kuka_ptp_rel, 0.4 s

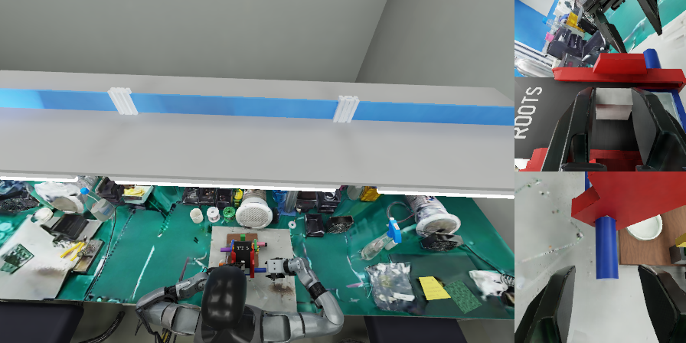R joints -26 -77 23 -19 30 3 61, 216 -114 111, 4 72 -69, 99 9 14, 44. L joints -23 71 -42 -49 5 5 -8, 202 -5 158, 42 -88 -23, -58 -7 -81, 26. Camera -48 -66 1090, 64 3 -76, 7 -100 2

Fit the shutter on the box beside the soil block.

R: GRIP(43.2)
L: PTP_REL {A1 2.62, A2 -0.72, A3 -2.39, A4 0.66, A5 4.11, A6 -0.69, A7 2.01}
L: GRIP(0.0)
